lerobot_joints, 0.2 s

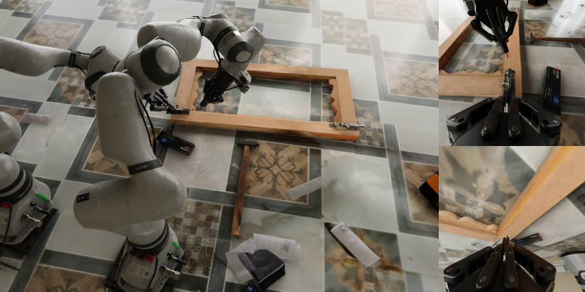R joints -151 -59 131 -83 58 82 14, 577 -188 82, -43 46 -78, -74 -67 1, 5. L joints -125 -80 115 -124 82 155 18, 529 -57 57, 14 -62 -77, -97 -23 1, 12. Camera -235 -535 1073, 53 18 -83, 33 -95 0
{"right_j1.pos": -151.4, "right_j2.pos": -58.9, "right_j3.pos": 131.1, "right_j4.pos": -82.8, "right_j5.pos": 58.4, "right_j6.pos": 81.6, "right_j7.pos": 14.5, "right_grip.pos": 6, "left_j1.pos": -125.3, "left_j2.pos": -79.9, "left_j3.pos": 115.1, "left_j4.pos": -123.9, "left_j5.pos": 82.1, "left_j6.pos": 154.8, "left_j7.pos": 18.0, "left_grip.pos": 13}

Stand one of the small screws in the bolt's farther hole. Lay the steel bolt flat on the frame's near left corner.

{"right_j1.pos": -151.3, "right_j2.pos": -58.8, "right_j3.pos": 131.2, "right_j4.pos": -82.9, "right_j5.pos": 58.4, "right_j6.pos": 81.8, "right_j7.pos": 14.4, "right_grip.pos": 0, "left_j1.pos": -125.3, "left_j2.pos": -79.9, "left_j3.pos": 115.1, "left_j4.pos": -123.9, "left_j5.pos": 82.1, "left_j6.pos": 154.8, "left_j7.pos": 18.0, "left_grip.pos": 0}
